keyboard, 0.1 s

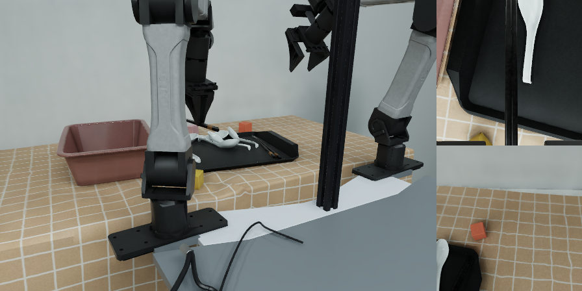R 262 93 1115, -39 67 63, 86 2 51, 74. L -45 193 826, -12 98 15, 82 1 58, 9. Camera 330, 0 30 95, 100 0 0

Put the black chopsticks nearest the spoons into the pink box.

L> a14 r1 w2 q1 x9
